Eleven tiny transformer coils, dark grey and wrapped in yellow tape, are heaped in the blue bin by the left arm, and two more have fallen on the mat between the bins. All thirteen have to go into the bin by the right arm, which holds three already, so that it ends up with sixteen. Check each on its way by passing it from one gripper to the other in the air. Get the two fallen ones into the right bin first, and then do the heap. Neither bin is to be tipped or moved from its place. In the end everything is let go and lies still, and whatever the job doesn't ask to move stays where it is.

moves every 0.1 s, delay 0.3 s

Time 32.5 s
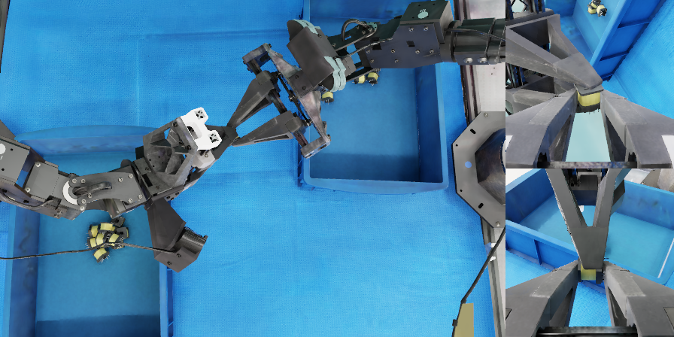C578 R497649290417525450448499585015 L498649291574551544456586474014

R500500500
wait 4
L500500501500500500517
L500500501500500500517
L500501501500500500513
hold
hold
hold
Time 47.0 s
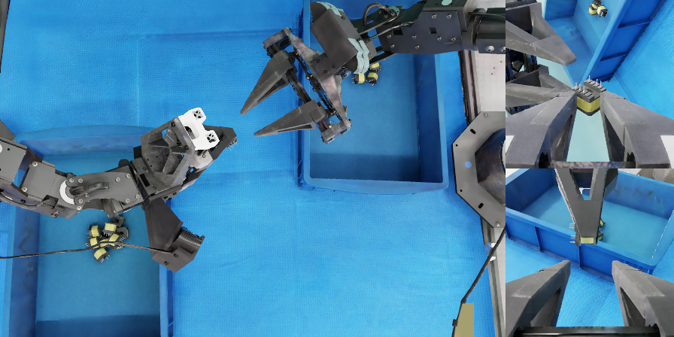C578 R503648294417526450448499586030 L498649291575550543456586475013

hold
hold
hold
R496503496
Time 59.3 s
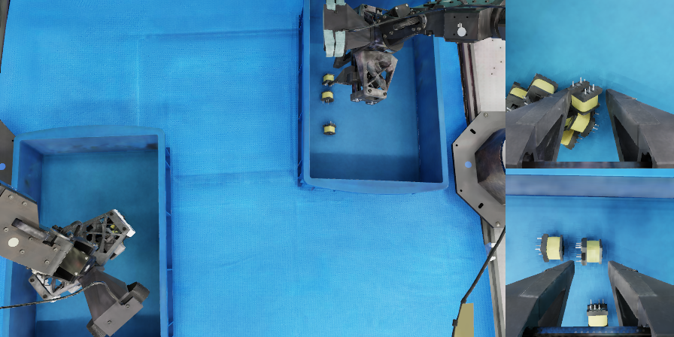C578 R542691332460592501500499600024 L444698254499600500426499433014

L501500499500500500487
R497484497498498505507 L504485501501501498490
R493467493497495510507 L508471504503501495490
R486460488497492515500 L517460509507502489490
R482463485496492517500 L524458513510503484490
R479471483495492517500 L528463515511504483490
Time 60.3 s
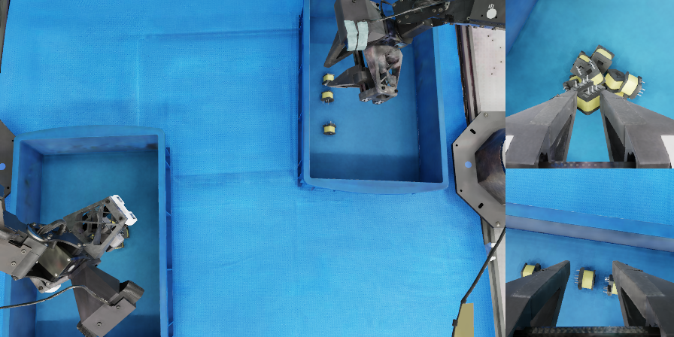C578 R534675323438578487485504599030 L454681262521597515425526439014

R480488481496494512500 L526480513508503487490
R479489481496494512500 L528481514508502487490
R478490479496493512500 L532479517509502485490
R481492481496494510500 L529481516508502486490
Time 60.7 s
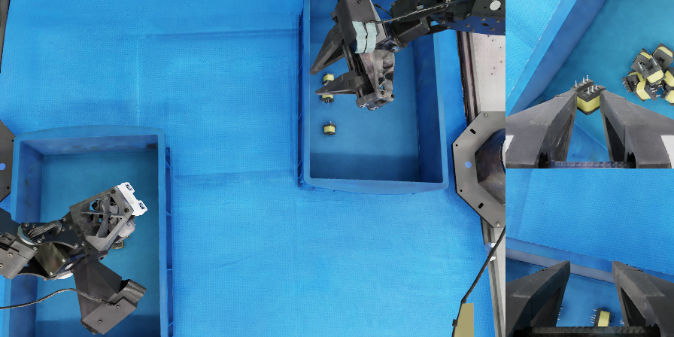C578 R527670317429567479476504597030 L462674267535590525427543446014

R480490480496493511500 L530482516508502486490
R478489479495492513500 L532481518509503485490
R480491482495493511500 L529483516508502487490
R480488482495494512500 L530483517508502487490
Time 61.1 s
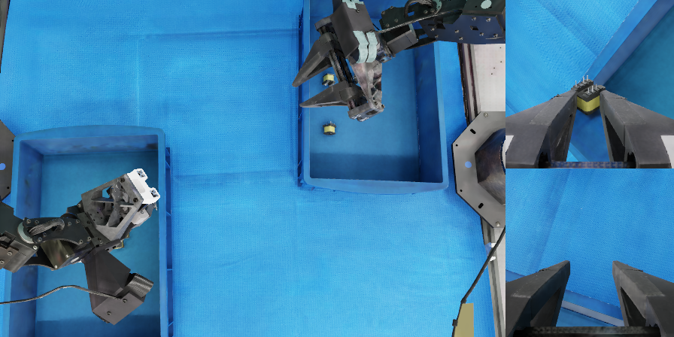C578 R520666310423556471467504594030 L472668274550581533434559454014

R478486479496493513500 L532483518509503486490
R481488481496493511500 L529485515508503488490
R481485482496493512500 L529485516509503488490
R482482483496493513500 L530483516509502487490
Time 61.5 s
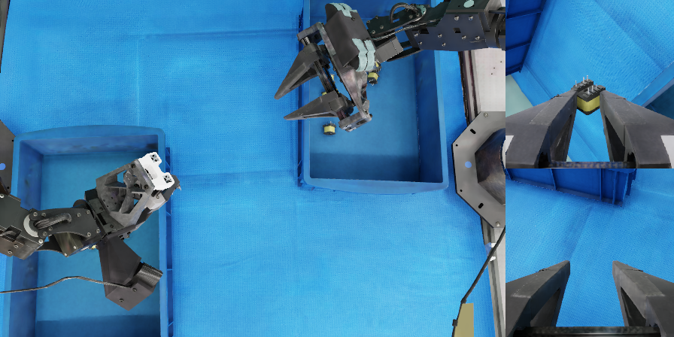C578 R513662304419544463460503591030 L480663279561569538442572462014

R483483484496493512500 L528484515508502488490
R485473485497495509500 L531474518506502491490
R485460485497496507500 L536464520504502494490
R490467490498497505500 L527473514502500496490
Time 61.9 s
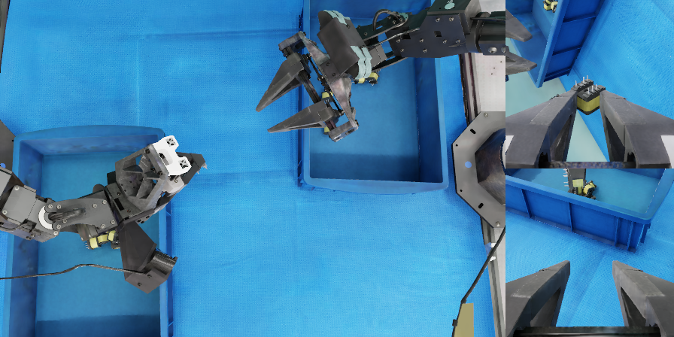C578 R507657298417531454452500588030 L489657286571556543452583471014

R495481495500498503500 L514487507
R499494499 L506497499
R500495500 L504500496
R501496500 L504499496
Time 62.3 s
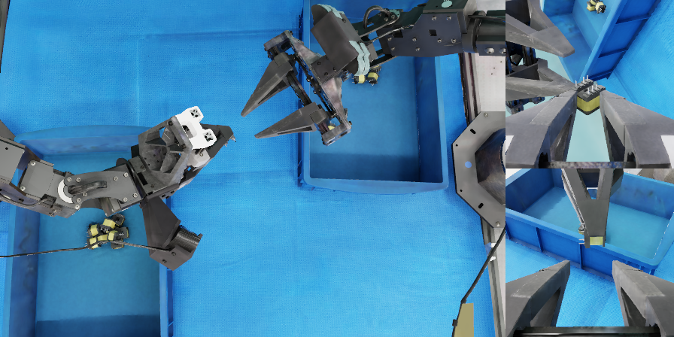C578 R503648294417526450449500586030 L497649292574550544456586475014

R500496499 L503500497
R500497500 L502500498
L501500498
R500498500 L501499498
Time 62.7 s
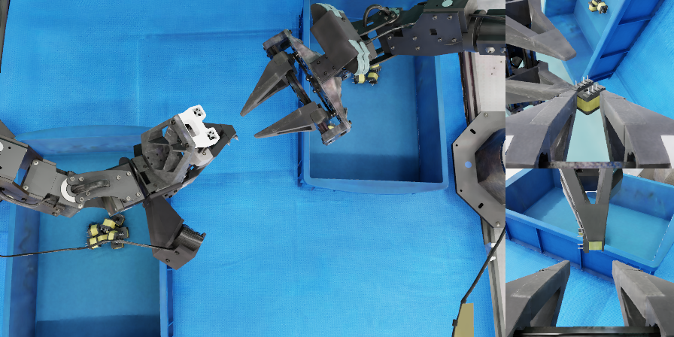C578 R503648294417526450449499586030 L498649292574550544456586475014

L501500498
hold
hold
hold
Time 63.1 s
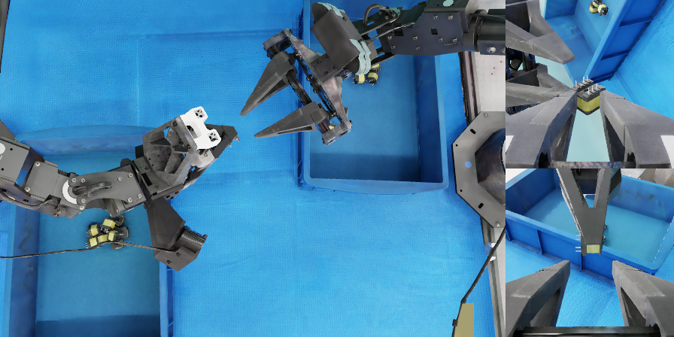C578 R503647294417526450448499586030 L498649291574550544456586475014

R495501496
R491502494
R489504492
R492506494
R493507497
R493506497
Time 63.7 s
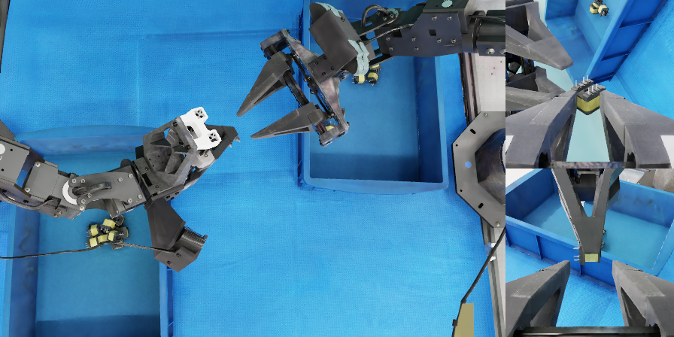C578 R501646292417524450448499586030 L498648291574550544457586475013

R493508495
R492507495
R492508495
R494508497
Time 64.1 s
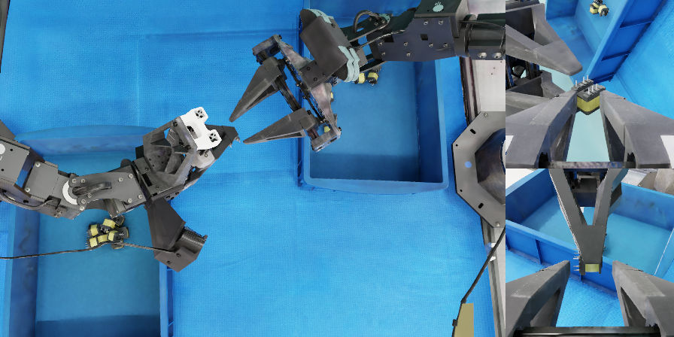C578 R499647291417524450449499586030 L498648291574550544457586475013

R496506498
R498505499
R499505499
R499505500
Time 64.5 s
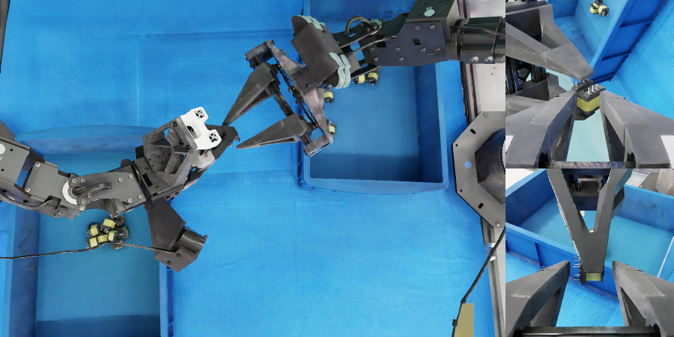C578 R497647290417524450448499586030 L498648291574550544457586475013

R499505499
R500504499
R500502499
hold
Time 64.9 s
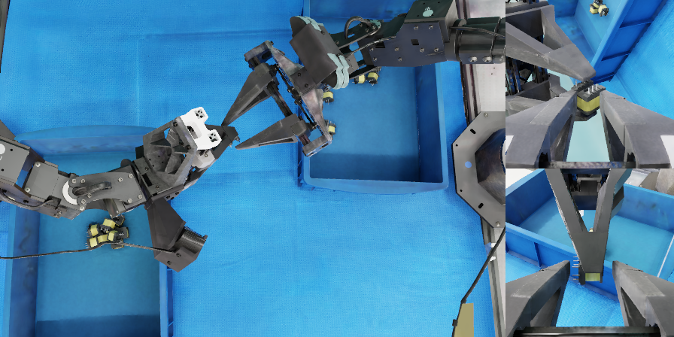C578 R497648290417525450449499586030 L498648291574550544457586475013

hold
hold
R500501500500500500469
R500500500500500500469
R500500500500500500483
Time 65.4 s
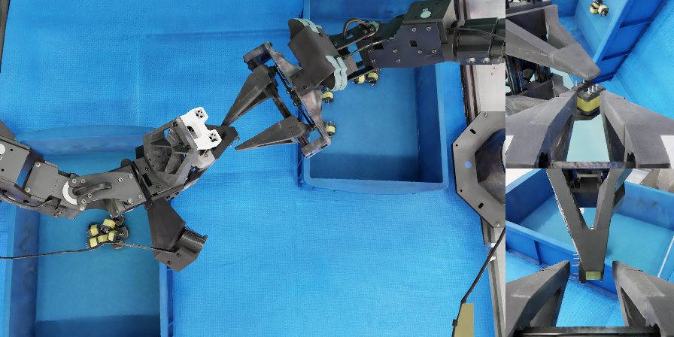C578 R497648290417525450448499586030 L498648291574550544457586475013

R500500500500500500486
R500500500500500500486
R500500500500500500486
hold
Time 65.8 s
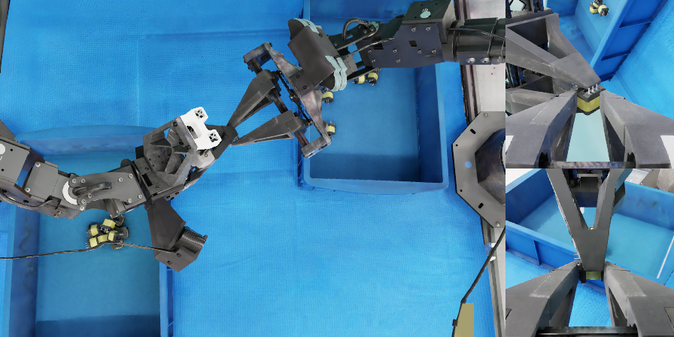C578 R497648290417525450448499586015 L498649291574550544457586475015

hold
hold
hold
L500500500500500500518
L500500500500500500518
L500500500500500500513
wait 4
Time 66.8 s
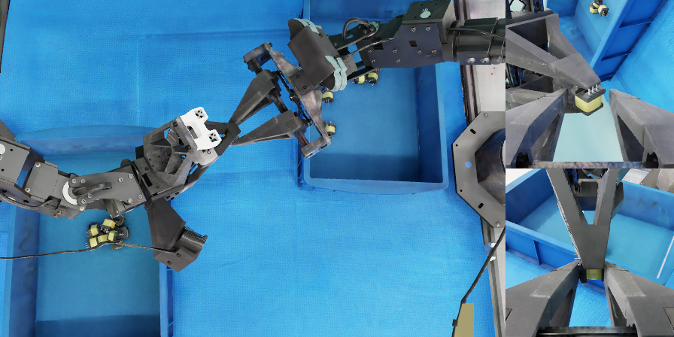C578 R497648290417525450448499586014 L498648291574550544457586475030

L488501493496498503500
L477501486493495507500
R513498507501503494490 L471503481490493509500
R526495515503507487490 L472505481488492509500
R524494515503506490490 L482502487491495506500
R527502518504507489490 L484503489491495506500
R532512519504508486490 L482505487490494507500
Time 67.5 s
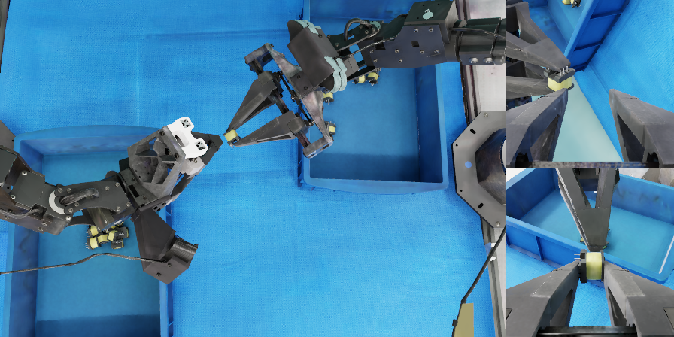C578 R500648291418532452450502587014 L490652286565562544450578463030

R527511516504507488490 L485503488492495505500
R528515517504507487490 L484504487491495506500
R531521517504508485490 L482506487490494507500
R526517515503507488490 L485504489491495506500
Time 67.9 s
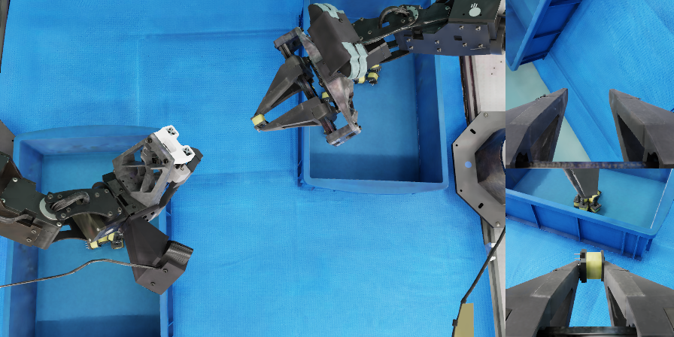C578 R509649297420545461458504590014 L484655282555572542447569451030

R526520516504507487490 L485505487491495506500
R529523517504508485490 L483508486490494507500
R524520514503507488490 L486505488492496506500
R525522515504507487490 L486507488491496507500
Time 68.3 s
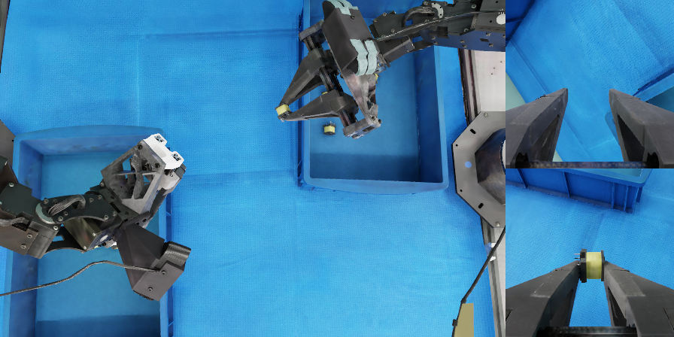C578 R517654301425558468465506593014 L478659279546581538446559440030

R528527517504508485490 L483509486490494508500
R523523514503507488490 L487508489492495506500
R523525514504507487490 L486509488491495507500
R526529515504509485490 L483513486489494508500
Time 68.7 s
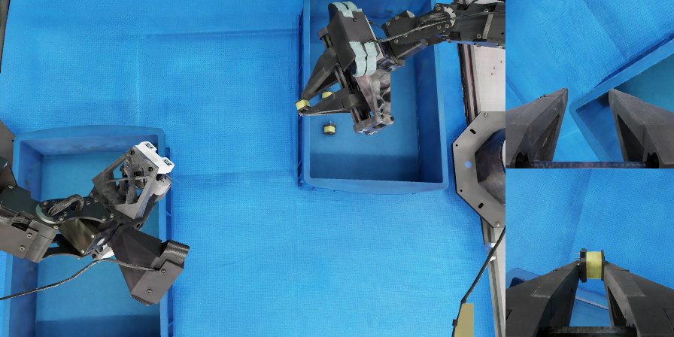C578 R526662306434572478474507596014 L472663275534589531446545429030

R522524512504507488490 L487512490492495507500
R522527512504507487490 L486514490492495508500
R523532512504508485490 L482517490490494509500
R519529510503506487490 L484515492492495508500
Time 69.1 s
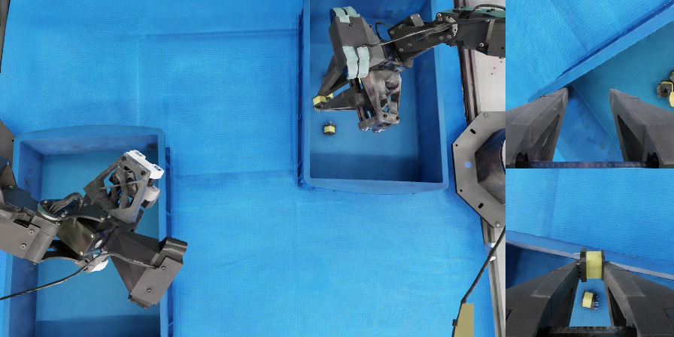C578 R532669310443581485483506598014 L468665270526594523447534422030

R518532507503505486490 L483517493492494509500
R519537508504507484490 L481519492491493510500
R516531505503505487490 L484516494493494509500
R513533504503504489490 L485516494492495508500
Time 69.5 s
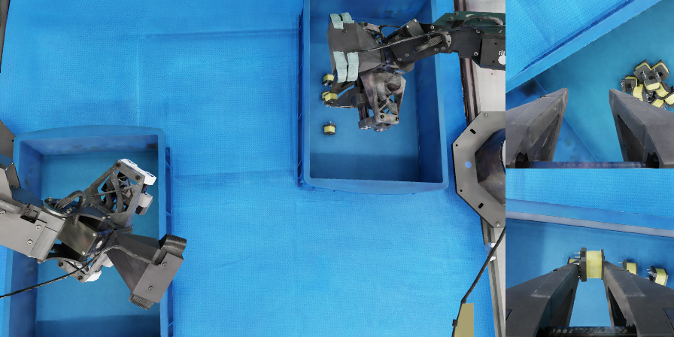C578 R538677314455589493492504600014 L463670266517597515451521416030

R511536503503504490490 L485517494492495508500
R510536502502503491490 L485518494492495508500
R508525501502502494490 L489513497495497506500
R507518500501501497490 L489514496497498504500
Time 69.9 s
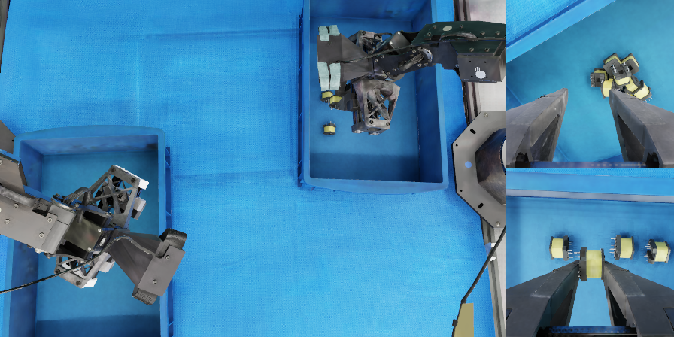C578 R542688317468595499499501600014 L458674263507600506456509411030

R505514499 L489516497498499503500
R504513498 L489516496498500503500
R505512498 L490514496
R505510498 L491513496
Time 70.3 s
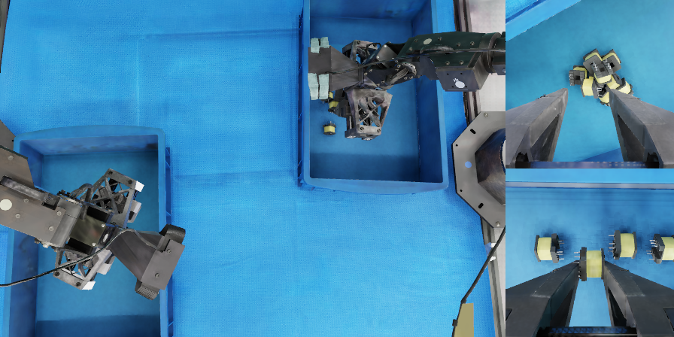C578 R543694317471596501501499600014 L456678262503600501459502409030

R505509498 L491512496499500502500
R505509498 L491511496
R505509498 L491511496
R505509498 L491511497
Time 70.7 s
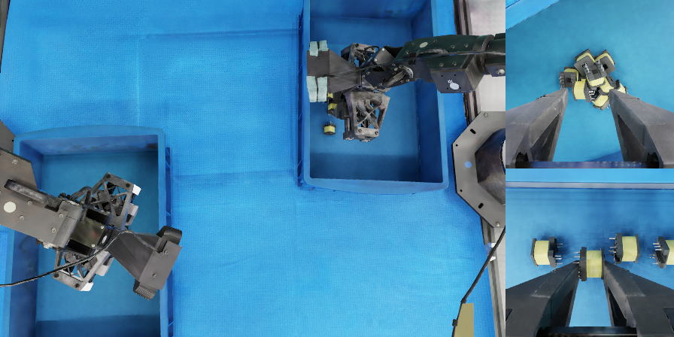C578 R542696317471596501501499600014 L454682261502600500459501409030

R505507498 L493508497
R505506498 L494506499
R505505498 L495504499
R505505498 L495504500
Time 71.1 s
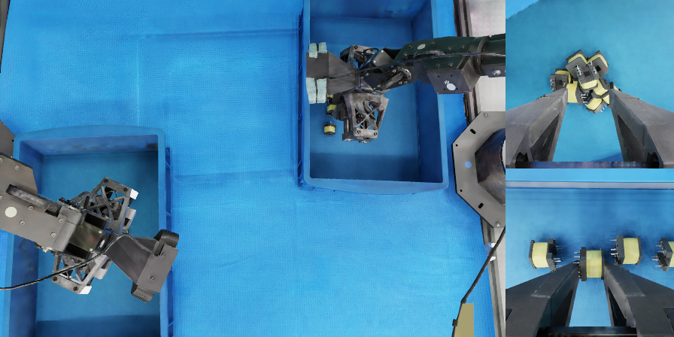C578 R542698317471596501501499600014 L453684260501600500460501409030

R505505498 L495504500
R503503498 L495504500
R502502499 L496504500
R502501500 L498502499
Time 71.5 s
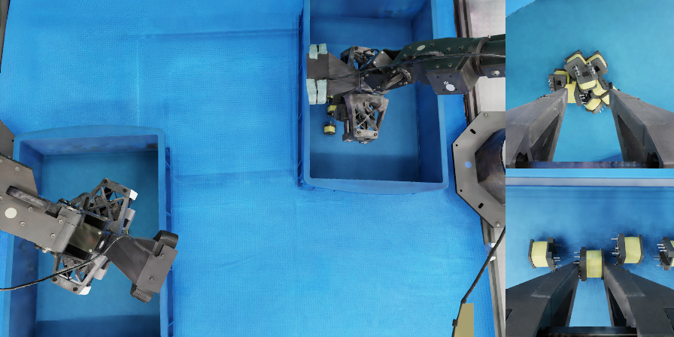C578 R543698317472596501501499600014 L452684260501600500460500409030

hold
hold
hold
hold
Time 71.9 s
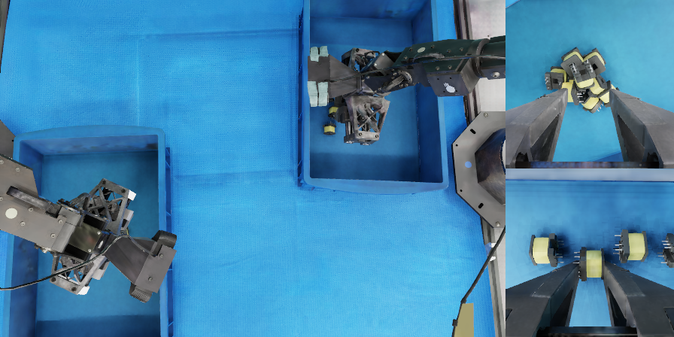C578 R544699317472596501501499600014 L451685260500600500460500409030

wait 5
R500500500500500499514 L502502499500499500500
R499500500500500500510 L504503498
R499500500500500500507 L506504496499498500500
L507502496
L508501495
L510500495499497499500
L512500494499497499500
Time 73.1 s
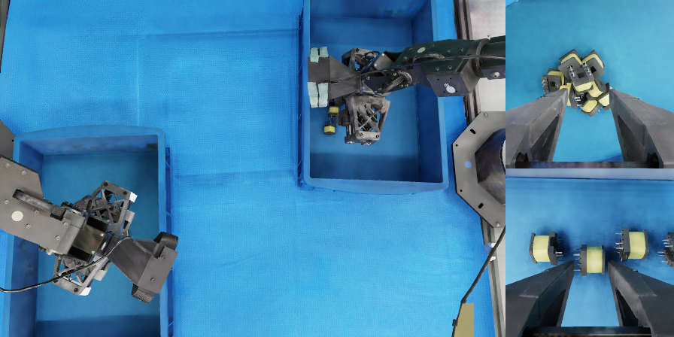C578 R544699316473596501500499600024 L452687259499600500460499408030

L510500495
R499497501 L508501496
R499495500 L506503498
R499494501 L505505498
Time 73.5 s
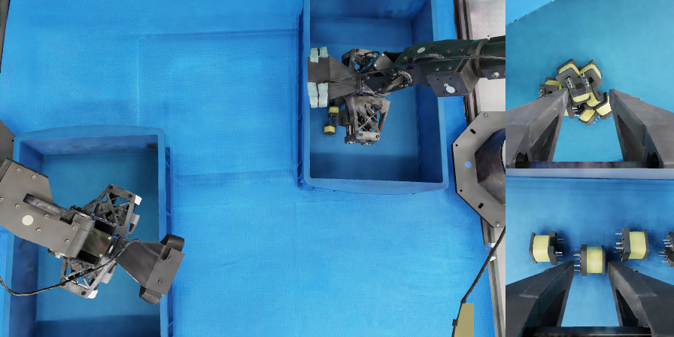C578 R544699316473596501500499600024 L453688258498600500462499408030

R498493500 L505506498
R497493501 L503504499
R497492502 L502505499
R497491502 L501506500
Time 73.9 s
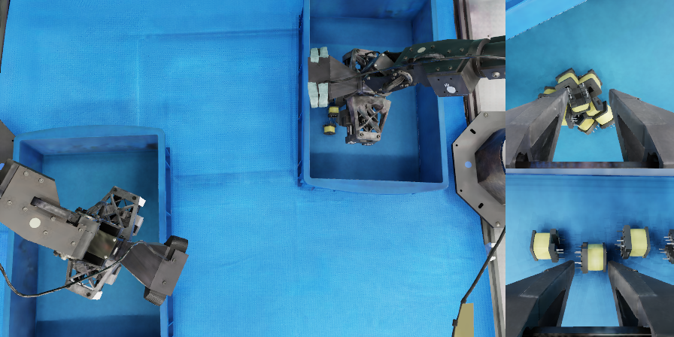C578 R545699316474596500500500600024 L454690258499600499462499408030

R497490502 L500508500
R496490502 L500508500
R497491501 L500506500
R497492501 L500506500
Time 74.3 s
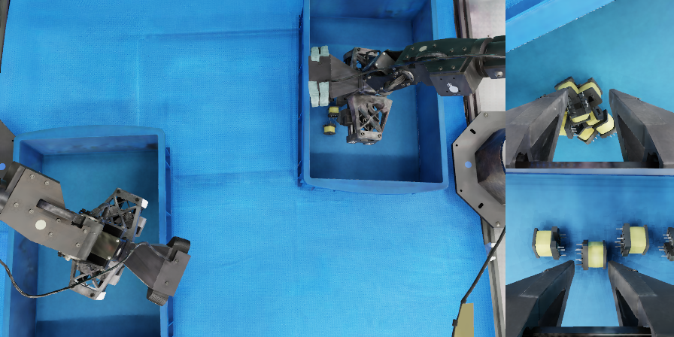C578 R545697316474597500500500600024 L455692257499600499462499408030

R496491501 L500507500
R497491502 L500508500
R497490502 L500508500
R497491502 L500506500
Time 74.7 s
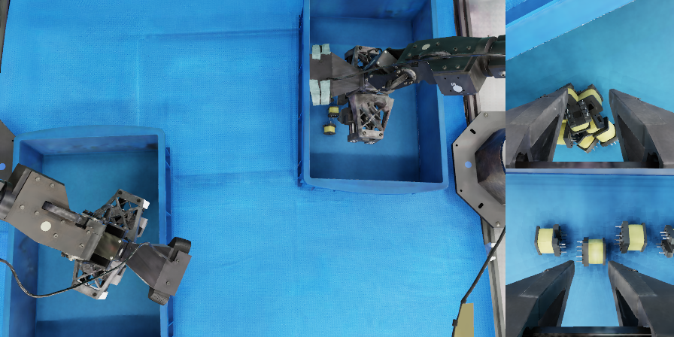C578 R545696316474597500501500600024 L455695257499600499462499408030

R497492501 L497504502
R496492502 L494501503
R497492501 L492500503
R497491502 L493498503
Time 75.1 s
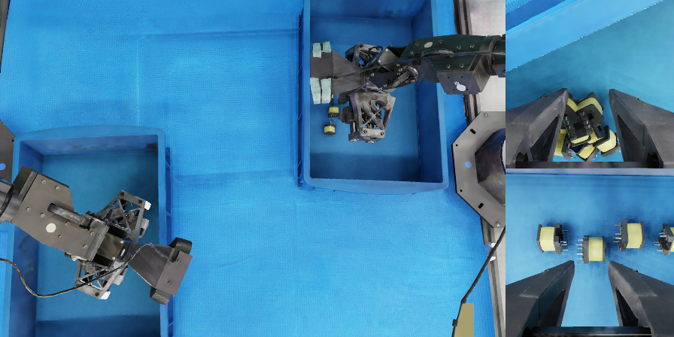C578 R545694316474597500500500600024 L454697258499600499462499408030

R496491501 L493496503
R496492502 L495495501
R496494502 L498496500
R496495502 L500496500
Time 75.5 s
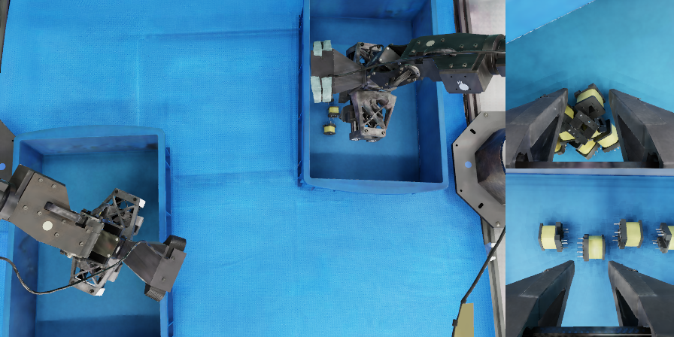C578 R545693316474597500500500600024 L451698259498600500462499408030

R497495501 L501496500
R497495502 L501496499
R498496501 L501496499
R498498501 L501497500
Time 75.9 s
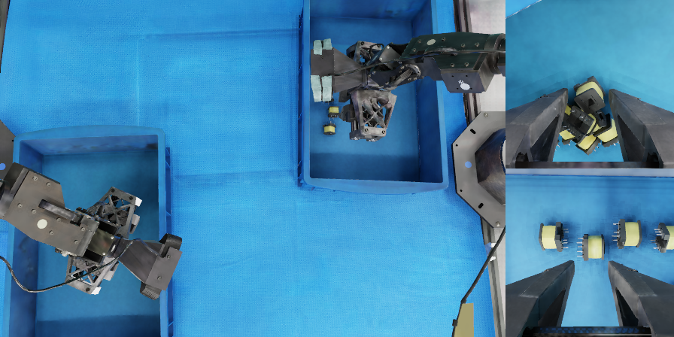C578 R544693316474596501500499600024 L451698259498600500462499408030

L501498500
hold
hold
hold
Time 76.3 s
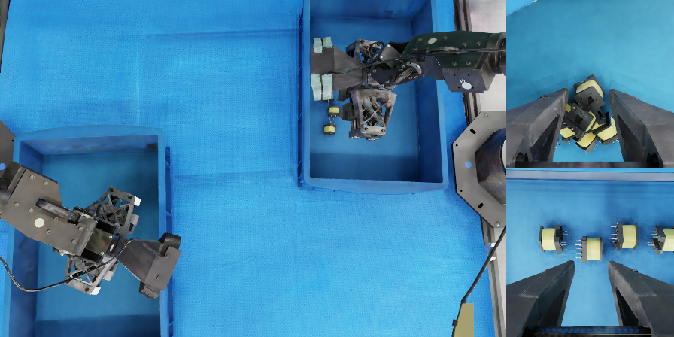C578 R544692317473596501500499600024 L451697259499600499462499407030

hold
L500500501501500500470
L500500500501500500470
L500500500500500500485
L500500499500501500487
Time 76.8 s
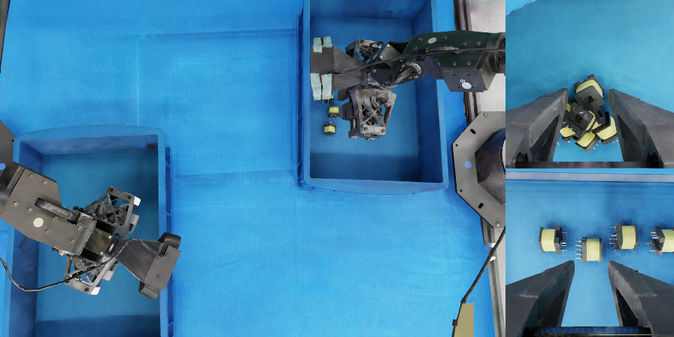C578 R544692317473596501500499600024 L451697259499600499463499407016

L500500500500501500487
L500500499500500500487
R497485498498498505507 L503486501502502498490
R494471496497495510507 L505472503504503496490
R489465495496494515500 L512463506508506492490
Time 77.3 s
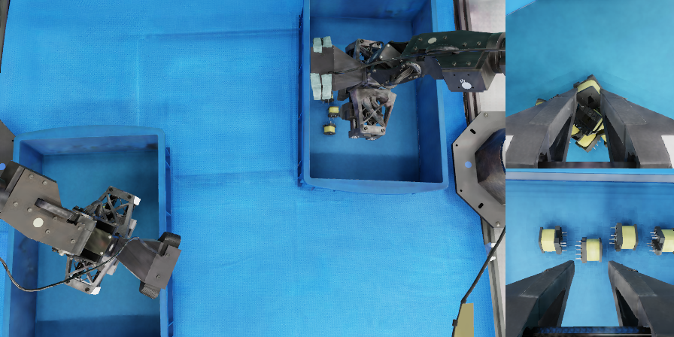C578 R544692317473596501500499600024 L451697259499600499463499407014

R485467493495494517500 L518462509512509488490
R481473490494494517500 L523464512514511486490
R478475489494494518500 L526465513515512486490
R475479487494493518500 L529467515515511486490
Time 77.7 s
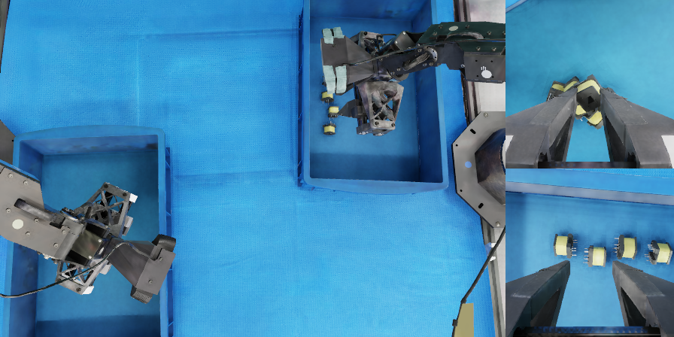C578 R540681315458591495491502600030 L453687261506599508457510410014

R474480486493493518500 L531468516515511485490
R472482486493494518500 L532470517515511485490
R472483486492494517500 L533471517515511485490
R471484485492494517500 L534472518515511485490
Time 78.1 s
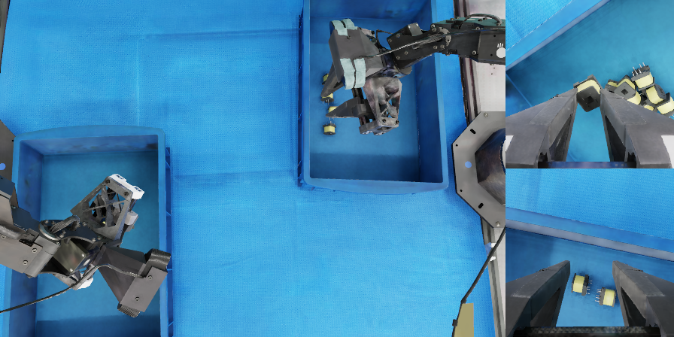C578 R531672309439577483477504597030 L462676268526593526447536423014

R470485485492493518500 L534472517514511485490
R470485484492492518500 L535472518514511484490
R470484484492492518500 L536473520514510484490
R471482484492492518500 L536475522515510485490
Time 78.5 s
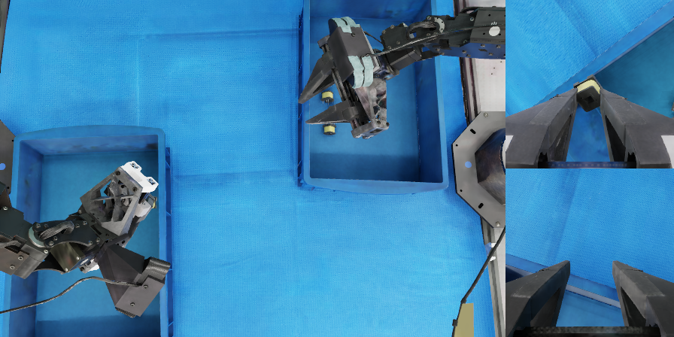C578 R521667304426561471466503594030 L472667274545581537444558441014

R472481482492492518500 L534477524515510486490
R473477483493491518500 L533479524516510486490
R476477484493491517500 L531481523515509487490
R484482489494494512500 L521489517511506491490
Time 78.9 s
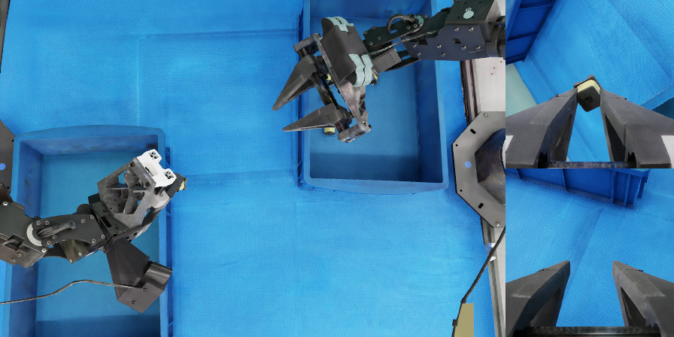C578 R512662300419544461457502590030 L482660279562567541449574457014

R487472490496496509500 L527484520507504495490
R486460490497496507500 L536476525504502497490
R490467491498497505500 L530480522
R495480493499498504500 L517489513
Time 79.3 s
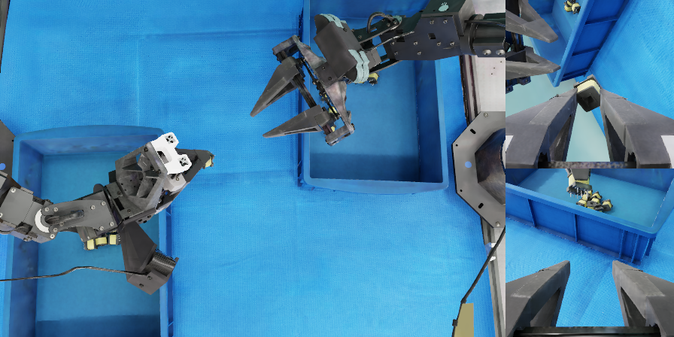C578 R506655297417530453451499587030 L491653285573553543455585473014

R499492495 L508497503
R500494497 L506499501
R500495496 L505499500
R500494497 L505499500
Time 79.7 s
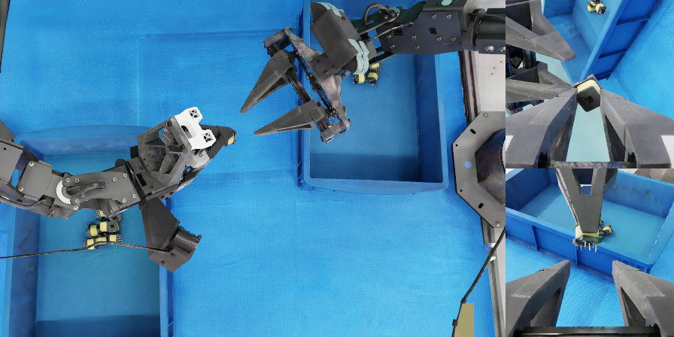C578 R503648295417527451449499586030 L497649291574551544456586474014

R500495497 L504498501
R500496498 L502499501
hold
hold
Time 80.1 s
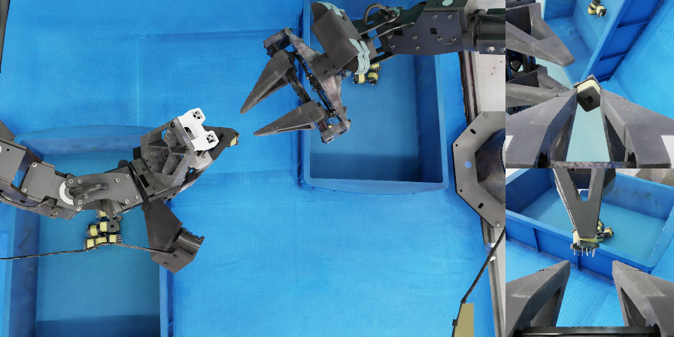C578 R503647295417525451449499586030 L498648290575551543456586474014

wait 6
R495502496
R492503493
R490505491
R493507495
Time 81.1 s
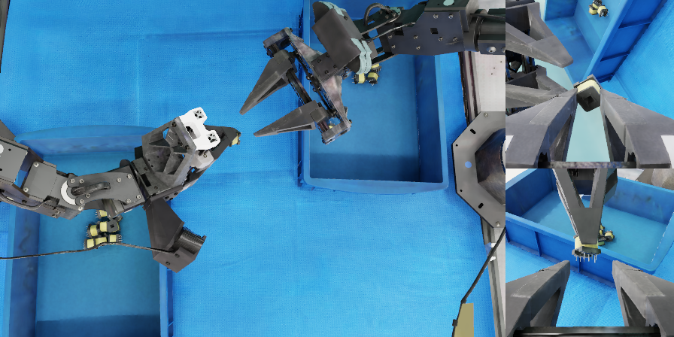C578 R502646294416524451449499586030 L498648291574550544457586474014

R494508498
R493507499
R492508497
R492508496
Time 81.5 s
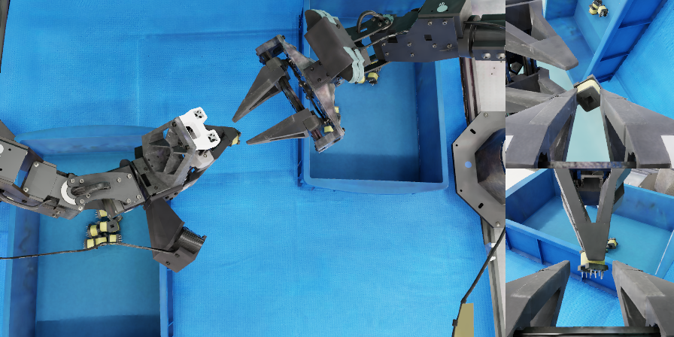C578 R500646291417524450449499586030 L498648291574550544457586474014

R492508497
R494507498
R497507500
R499506501
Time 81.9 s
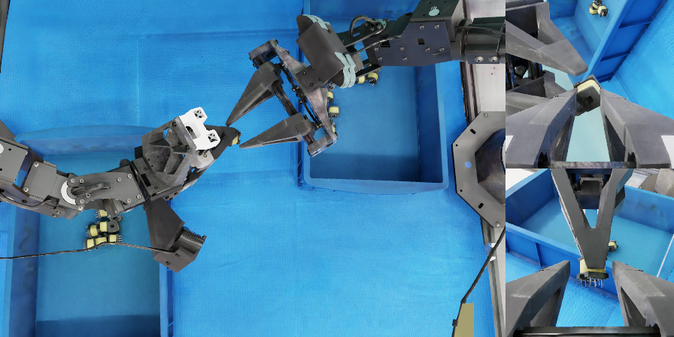C578 R498647290417524450449499586030 L498648291574550544457586474014

R499506501
R499506501
R499506501
R500505500
R500502500
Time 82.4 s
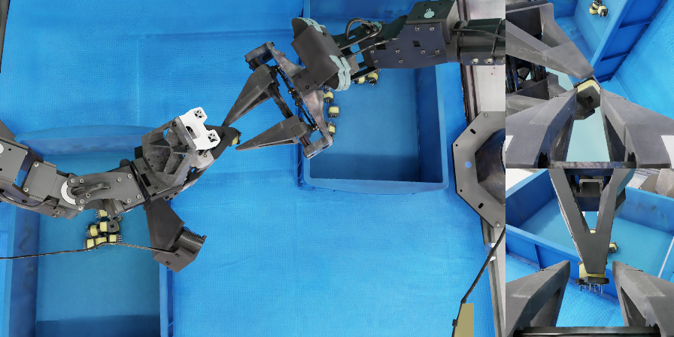C578 R497648290417524451449499586030 L498648291574550544457586474014

hold
hold
hold
hold
